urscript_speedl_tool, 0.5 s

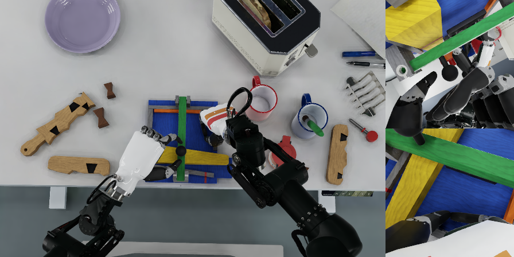R 32 1248 262, -41 87 -26, -35 11 93, 0, tips -48 117 191, -56 143 210, -54 106 159, -75 108 152, -95 111 146. L -31 1172 212, 93 34 11, 7 -48 87, 37, tips 34 107 189, 38 177 197, 42 129 142, 58 138 132, 77 145 123. Camera 1260, 0 97 22, 100 0 0

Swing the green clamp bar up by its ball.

speedl(in_tool([-0.003, -0.002, 0.005, 0.00, 0.00, 0.00]), a=5) # right
rq_move(255) # right
set_thumb([0.000, 0.000, 0.000]) # right
set_index([0.000, 0.000, 0.000]) # right
set_middle([0.000, 0.000, 0.000]) # right
set_ring([0.000, 0.000, 0.000]) # right
set_little([0.000, 0.000, 0.000]) # right
speedl(in_tool([0.000, 0.001, 0.006, 0.01, 0.00, 0.00]), a=5) # left
rq_move(255) # left
set_thumb([0.001, 0.012, -0.001]) # left
set_index([0.001, -0.012, -0.001]) # left
set_middle([0.000, 0.000, 0.000]) # left
set_ring([0.000, 0.000, 0.000]) # left
set_little([0.000, 0.000, 0.000]) # left
